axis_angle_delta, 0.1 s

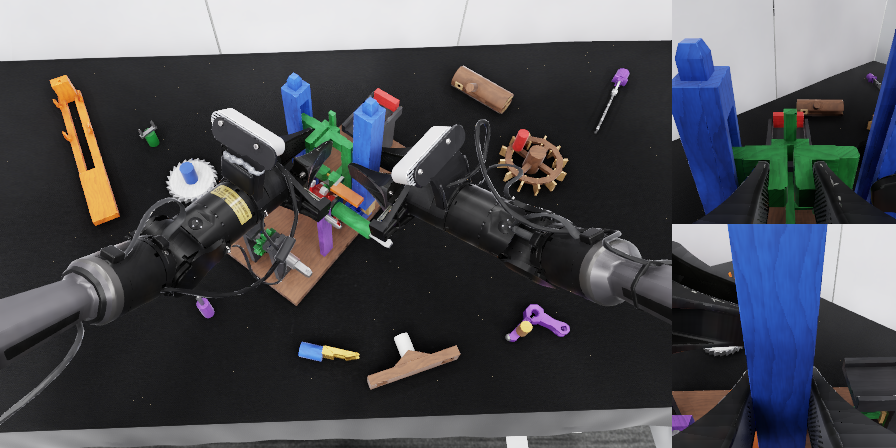R 369 -41 157, 64 73 -24, 75 -66 0, 24. L 389 21 169, 74 -62 -26, -64 -76 -1, 23. Camera 2 -3 704, 47 0 -88, -4 -100 -2

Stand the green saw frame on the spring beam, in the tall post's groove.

right position: 0.2 0.2 -0.2; rotation: -0.98 -0.14 -0.11 0.3; gripper: 0.0
left gripper: 2.1
